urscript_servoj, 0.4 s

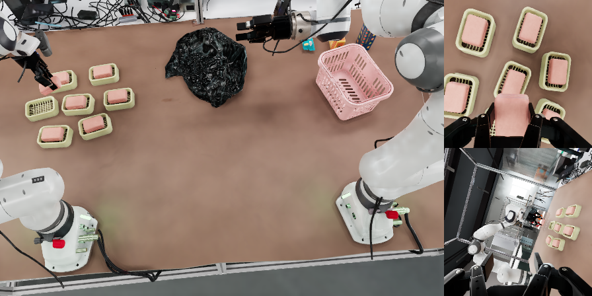R joints 3 9 13 -126 99 101 -65, 498 -121 376, -3 100 0, 35 1 -94, 68. L joints 14 9 -4 -123 -11 126 84, 528 597 167, -7 -18 -98, -92 -37 13, 54. Camera -288 -18 1116, 45 -2 -90, -8 -100 -2
servoj([0.0440, 0.1500, 0.2190, -2.1957, 1.7333, 1.7628, -1.1393]) # right
rq_move(63) # right
servoj([0.2419, 0.1608, -0.0740, -2.1473, -0.1857, 2.2004, 1.4722]) # left
rq_move(104) # left

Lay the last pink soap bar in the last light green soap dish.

rq_move(65) # right
servoj([0.2629, 0.1717, -0.0261, -2.2104, -0.0164, 2.3616, 1.5476]) # left
rq_move(217) # left
